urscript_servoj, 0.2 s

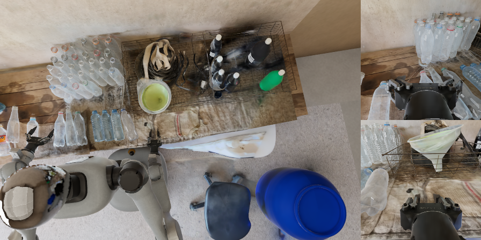R joints -135 71 31 121 15 13 11, 232 -281 19, 91 -5 -42, -5 -100 -1, 38. L joints 128 -71 -75 -136 -29 30 31, 308 342 147, 80 -22 -56, -27 -96 -1, 102. Camera 68 -435 1415, 15 -1 -99, -12 -99 0
servoj([-2.3611, 1.2358, 0.5357, 2.1177, 0.2534, 0.2327, 0.1964]) # right
rq_move(161) # right
servoj([2.2375, -1.2403, -1.3079, -2.3764, -0.5024, 0.5170, 0.5396]) # left
rq_move(0) # left

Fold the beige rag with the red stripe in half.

servoj([-2.3472, 1.2366, 0.5291, 2.0970, 0.2517, 0.2431, 0.1956]) # right
rq_move(163) # right
